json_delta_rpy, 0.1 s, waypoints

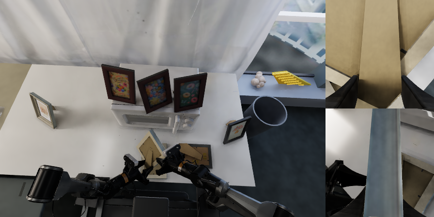R 136 -34 173, 32 69 -65, 56 -69 -46, 21. L 111 31 102, 54 -67 -52, -54 -74 40, 48. Camera 4 -38 992, 43 1 -90, 7 -100 2

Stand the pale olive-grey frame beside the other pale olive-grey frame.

{"right": {"position": {"x": 2.7, "y": -1.0, "z": 4.3}, "rotation": {"roll": -0.6, "pitch": -0.8, "yaw": -0.4}, "grip": 0.00}, "left": {"position": {"x": 0.1, "y": 1.1, "z": 3.4}, "rotation": {"roll": 0.4, "pitch": 1.4, "yaw": -0.9}, "grip": 0.04}}
